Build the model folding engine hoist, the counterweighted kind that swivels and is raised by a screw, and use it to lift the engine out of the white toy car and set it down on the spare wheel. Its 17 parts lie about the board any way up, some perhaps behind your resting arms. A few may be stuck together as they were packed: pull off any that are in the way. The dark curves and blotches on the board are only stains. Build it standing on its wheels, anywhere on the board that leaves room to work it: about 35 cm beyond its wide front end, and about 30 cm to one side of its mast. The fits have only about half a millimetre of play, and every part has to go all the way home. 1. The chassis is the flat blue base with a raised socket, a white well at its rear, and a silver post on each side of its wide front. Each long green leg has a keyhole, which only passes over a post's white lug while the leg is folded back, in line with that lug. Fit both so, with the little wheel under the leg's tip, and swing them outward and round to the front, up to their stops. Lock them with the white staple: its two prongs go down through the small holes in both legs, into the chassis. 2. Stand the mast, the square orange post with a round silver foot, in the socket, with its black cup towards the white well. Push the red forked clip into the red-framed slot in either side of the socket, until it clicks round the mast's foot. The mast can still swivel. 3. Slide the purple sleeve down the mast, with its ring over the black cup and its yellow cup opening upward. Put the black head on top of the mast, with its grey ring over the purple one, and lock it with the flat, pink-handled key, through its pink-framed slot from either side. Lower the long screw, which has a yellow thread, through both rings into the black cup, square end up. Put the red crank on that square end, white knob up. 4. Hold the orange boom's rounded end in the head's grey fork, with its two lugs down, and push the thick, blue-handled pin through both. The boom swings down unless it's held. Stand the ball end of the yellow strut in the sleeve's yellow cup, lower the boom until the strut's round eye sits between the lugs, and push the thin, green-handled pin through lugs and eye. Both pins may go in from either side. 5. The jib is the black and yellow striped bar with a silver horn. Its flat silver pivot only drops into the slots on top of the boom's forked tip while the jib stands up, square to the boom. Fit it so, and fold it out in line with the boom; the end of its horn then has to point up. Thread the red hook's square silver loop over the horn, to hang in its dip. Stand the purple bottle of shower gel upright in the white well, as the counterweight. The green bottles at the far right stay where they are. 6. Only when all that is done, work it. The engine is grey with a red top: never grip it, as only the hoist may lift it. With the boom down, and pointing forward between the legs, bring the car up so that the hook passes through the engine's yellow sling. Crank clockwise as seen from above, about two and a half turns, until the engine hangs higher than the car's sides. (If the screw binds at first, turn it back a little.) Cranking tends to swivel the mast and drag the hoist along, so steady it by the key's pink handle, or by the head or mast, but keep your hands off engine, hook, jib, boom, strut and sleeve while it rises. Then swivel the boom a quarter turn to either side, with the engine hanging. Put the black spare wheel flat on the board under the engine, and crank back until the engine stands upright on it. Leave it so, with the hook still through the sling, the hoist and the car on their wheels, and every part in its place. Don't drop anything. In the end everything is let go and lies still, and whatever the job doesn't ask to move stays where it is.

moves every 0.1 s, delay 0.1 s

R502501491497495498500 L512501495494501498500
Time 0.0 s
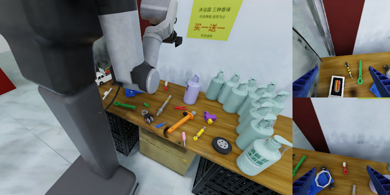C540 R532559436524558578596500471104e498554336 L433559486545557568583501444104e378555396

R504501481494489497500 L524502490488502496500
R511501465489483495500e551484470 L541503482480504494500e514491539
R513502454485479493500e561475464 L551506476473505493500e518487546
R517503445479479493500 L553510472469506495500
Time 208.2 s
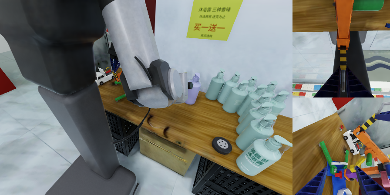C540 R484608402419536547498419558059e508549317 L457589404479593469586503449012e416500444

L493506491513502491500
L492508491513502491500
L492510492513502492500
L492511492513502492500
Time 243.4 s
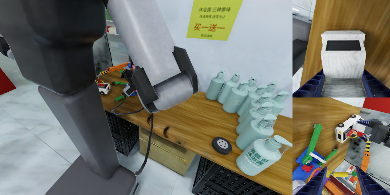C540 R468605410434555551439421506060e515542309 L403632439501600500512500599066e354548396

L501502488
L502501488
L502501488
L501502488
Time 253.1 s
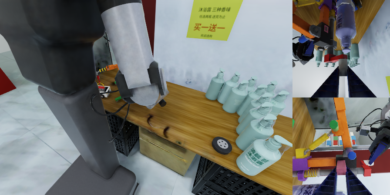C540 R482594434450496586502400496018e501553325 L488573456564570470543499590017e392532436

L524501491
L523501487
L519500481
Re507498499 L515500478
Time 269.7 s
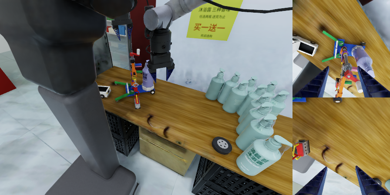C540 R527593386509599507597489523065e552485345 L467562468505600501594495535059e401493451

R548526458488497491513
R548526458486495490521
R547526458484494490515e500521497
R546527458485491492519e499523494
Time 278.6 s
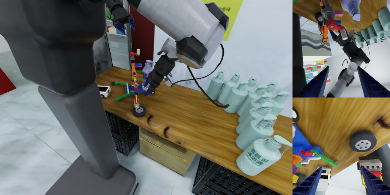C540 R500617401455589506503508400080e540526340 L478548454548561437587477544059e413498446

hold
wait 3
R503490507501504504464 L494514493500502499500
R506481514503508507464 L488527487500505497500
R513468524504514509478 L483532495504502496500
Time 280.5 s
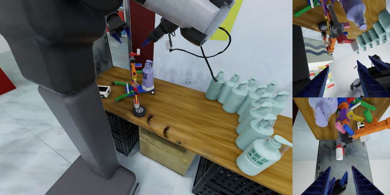C540 R496563442437571530457500410044e544515354 L471560453551562441586468540059e395509449

R500502503
hold
hold
hold
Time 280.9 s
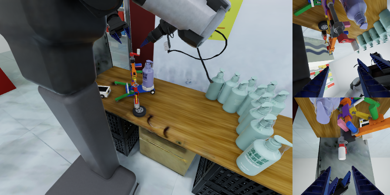C540 R496563442436571531457500410044e543516355 L471560453551562440586468540059e395509449

hold
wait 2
R495507501
R489514503
R483519505
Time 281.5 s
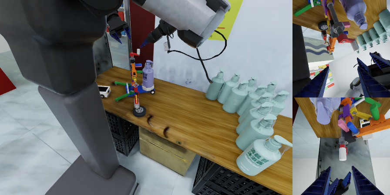C540 R494566443436571531456500410044e542517356 L471560453551562440586468540059e395509449

R482521507
R486517506
R490513504
R495507502500500499494
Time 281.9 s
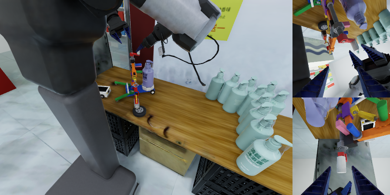C540 R489572446436571531456500410044e539521358 L471560453551562440586468540059e395509449

R498503500499500499494
R499500500500500500488
R499499500500500500488
R500500500500500500488
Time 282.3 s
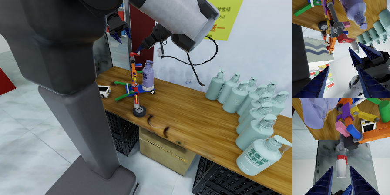C540 R488573446437571531456500410029e539521359 L471560453551562440586468540059e395509449

R500500500500500500488
R500500500500500500488
R500500500500500500488
R500500500500500500490
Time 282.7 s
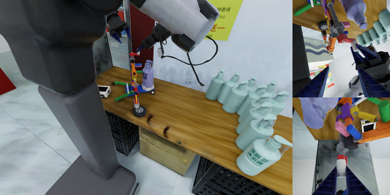C540 R488573446437571530456500410018e539521359 L471560453551562440586468540059e395509449

R500500500500500500490
R500500500500500500494
R500500500500500500494
R500500500500500500494
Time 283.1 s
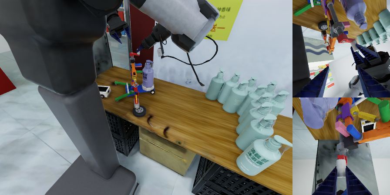C540 R488573446437571530456500410018e539521359 L471560453551562440586468540059e395509449

R500500500500500500504
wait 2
R501500505
R502500510
R501500518
R499500523
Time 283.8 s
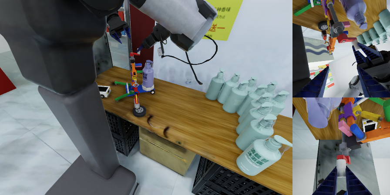C540 R488573451437571531456500410018e537521364 L471560453551562440586468540059e395509449

R493499523
R489500521
R484500518
R481500515
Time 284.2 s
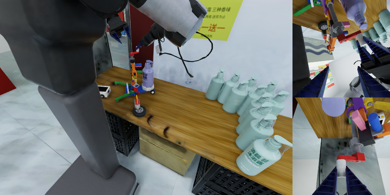C540 R484573458437571531456500410018e533520370 L471560453551562440586468540059e395509449

R478501509
R476501505
R475501498
R475501493
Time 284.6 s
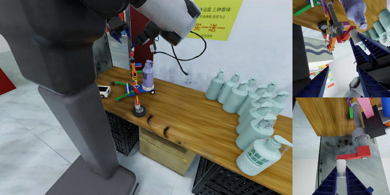C540 R476572461437571531456500410018e531521373 L471560453551562440586468540059e395509449

R478501487
R481501482
R485501478e504511483
R489502476e504511481
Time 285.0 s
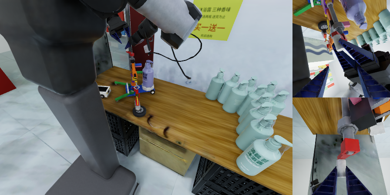C540 R468572455437571531456500410018e532523368 L471560453551562440586468540059e395509449

R496502474
R501501474
R507502476
R512502478
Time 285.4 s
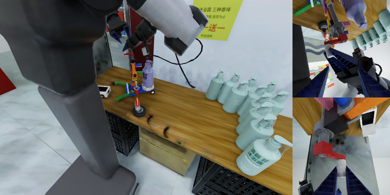C540 R467572445436571531456500410018e535526360 L471560453551562440586468540059e395509449

R517502481
R520502484
R523501490
R525501495
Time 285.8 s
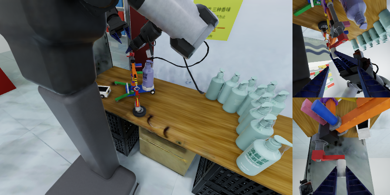C540 R475573439436571530457500410018e538525354 L471560453551562440586468540059e395509449

R526501502
R526501506
R524501512
R522501517
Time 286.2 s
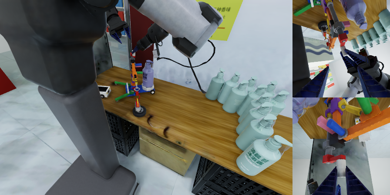C540 R484573441436571530457500410018e539523354 L471560453551562440586468540059e395509449

R514501516
R509501513
R504501507
R502501502
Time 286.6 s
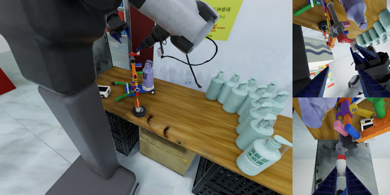C540 R488573446437571531456500410018e538522358 L471560453551562440586468540059e395509449

hold
hold
R502500505
R503500510
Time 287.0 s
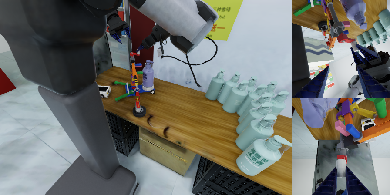C540 R488573446436571530456500410018e538522360 L471560453551562440586468540059e395509449

R501500519
R499500524
R493500524
R488500522
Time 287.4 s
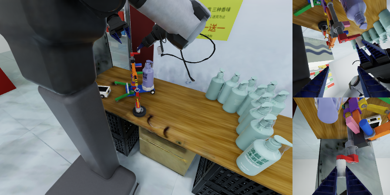C540 R487573455436571531456500410018e534521367 L471560453551562440586468540059e395509449

R482500518
R479500514
R476500507
R475501503
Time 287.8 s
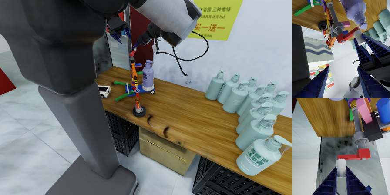C540 R480572461437571531456499410018e530521373 L471560453551562440586468540059e395509449

R474500495
R474500490
R478501483
R483501479
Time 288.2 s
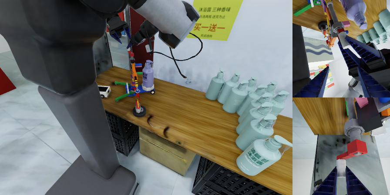C540 R470572458437571531456500410018e530524370 L471560453551562440586468540059e395509449

R489501475e505511480
R493502474e505511478
R499501479
R502501484
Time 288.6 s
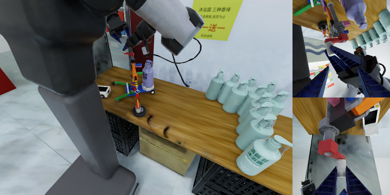C540 R466572448436571530457500410018e532527364 L471560453551562440586468540059e395509449

R502501491
R501501497
hold
hold
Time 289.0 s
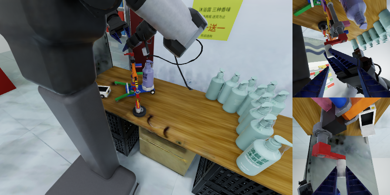C540 R467572446436571531457500410018e533527361 L471560453551562440586468540059e395509449

R501501500500500500514
R501501500500500500514
R501500500500500500509
R500500500
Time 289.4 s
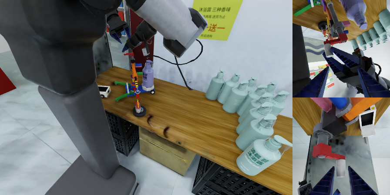C540 R467573446436571530457500410030e534527361 L471560453551562440586468540059e395509449

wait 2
R508491496
R515483492
R517480492
R514482493
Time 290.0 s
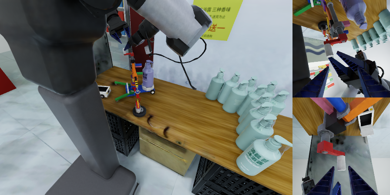C540 R472568444437571530456500410030e537524358 L471560453551562440586468540059e395509449

R520482492502500501500
R526481491504500502500
R531501495511502506529
R533519500518504510529
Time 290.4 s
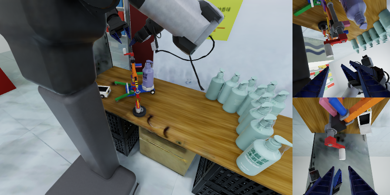C540 R481562442433565537457507410042e539524351 L471560453551562440586468540059e395509449

R530528500515506508517
R524520502512507505500
R511508502507504503500
R504504500e494507497
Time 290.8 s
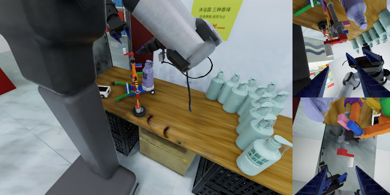C540 R491571441432552551450518415059e536531341 L471560453551562440586468540059e395509449

R499498501
hold
hold
hold
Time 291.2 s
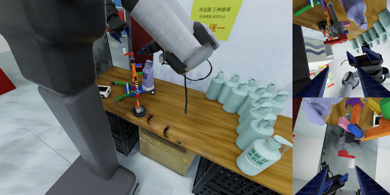C540 R491571442432551552450519416059e535533340 L471560453551562440586468540059e395509449

hold
hold
hold
hold
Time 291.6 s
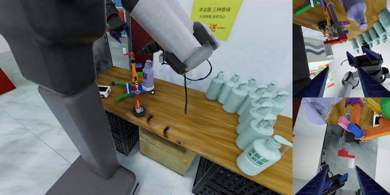C540 R491571442432551552450519415059e535533340 L471560453551562440586468540059e395509449

hold
hold
hold
hold
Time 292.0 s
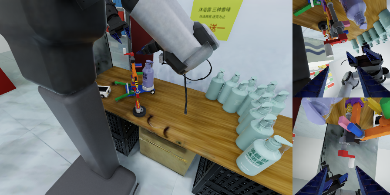C540 R491571442432551552450519416059e535533340 L471560453551562440586468540059e395509449

hold
hold
hold
hold
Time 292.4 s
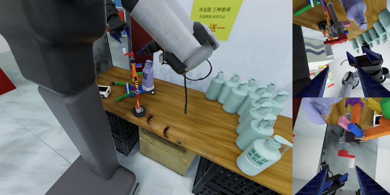C540 R491571442432551552450519416059e535533340 L471560453551562440586468540059e395509449

done
